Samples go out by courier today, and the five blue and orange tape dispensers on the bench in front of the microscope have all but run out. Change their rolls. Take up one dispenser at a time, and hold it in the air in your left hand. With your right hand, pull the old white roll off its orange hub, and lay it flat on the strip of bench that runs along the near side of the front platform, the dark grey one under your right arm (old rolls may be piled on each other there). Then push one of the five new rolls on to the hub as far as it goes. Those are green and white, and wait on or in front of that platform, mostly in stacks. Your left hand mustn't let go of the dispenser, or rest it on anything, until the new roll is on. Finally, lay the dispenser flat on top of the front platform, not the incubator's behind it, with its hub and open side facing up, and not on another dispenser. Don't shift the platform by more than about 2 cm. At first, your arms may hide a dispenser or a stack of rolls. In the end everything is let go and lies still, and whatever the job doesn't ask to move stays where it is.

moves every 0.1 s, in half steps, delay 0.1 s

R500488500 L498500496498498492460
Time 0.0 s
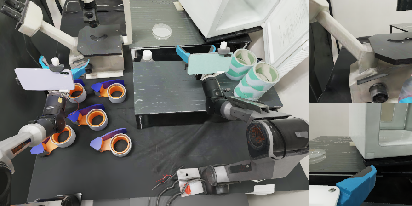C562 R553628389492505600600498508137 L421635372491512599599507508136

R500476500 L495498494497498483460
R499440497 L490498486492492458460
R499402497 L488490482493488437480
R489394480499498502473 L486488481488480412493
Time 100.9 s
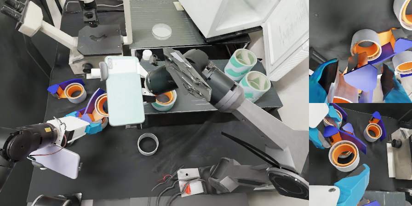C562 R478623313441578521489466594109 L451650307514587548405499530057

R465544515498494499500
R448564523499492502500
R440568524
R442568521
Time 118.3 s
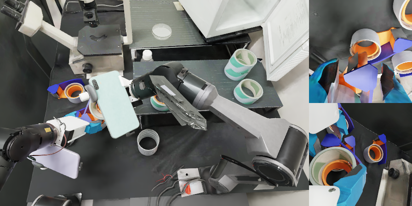C562 R464632314432572514468453582095 L451650307514587548405498530057

R502512511476528503490
R504518505483520500490
R505524506488512496490
R506530509486512495490
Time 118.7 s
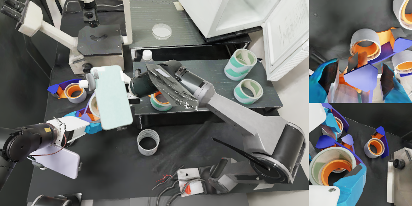C562 R463633316433573515479462590095 L451650307514587548405498530057

R506536512487510494490
R506536512489510495490
R506528509492506494490
R504520505496504495490
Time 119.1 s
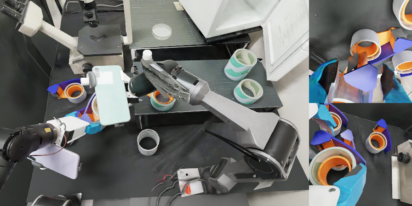C562 R464638318436575514482467593095 L451650307514587548405498531057

R504512501
R504502498498502499490
hold
R502502497
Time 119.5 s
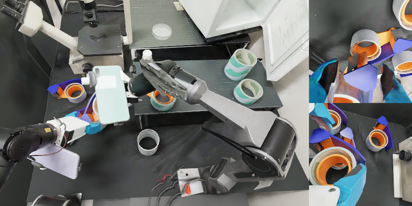C562 R464639318436576514483468593095 L451650307513587548405498531057

R502502497
hold
R502502497
hold
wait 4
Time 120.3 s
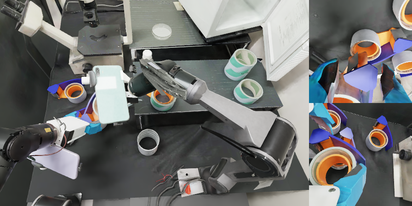C562 R464639318436576514483469593095 L451650307513587548405498530057

hold
hold
R503500499500500500514
R501500498498500499509
R500484493498500499507
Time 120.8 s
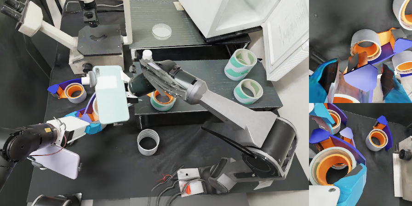C562 R464638318436576514483468593104 L451650307514587548405498531057

R497472486
R498462482
R497458476498502499500
R501466484499510504500
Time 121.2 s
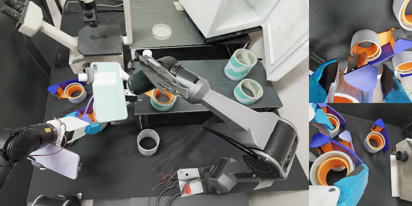C562 R463632317436575516485468593104 L451650307514587548405498531057

R505474493500518507500
R509482511503536517460
R512488525506552523460
R512488532507560529460
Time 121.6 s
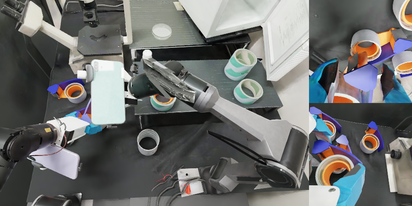C562 R465628317434570528503465594069 L451650307514587548405498531057

R512484535508564530474
R508486530506552526487
R507488525505542521500
R506500519502524511500
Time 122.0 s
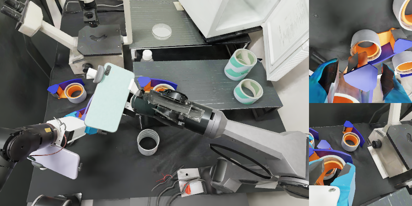C562 R466626321437559551536464586044 L451650307514587548405498531057

R504510515501512503500
R506530516499506494500
R508544517497506491500
R510558521495506487500
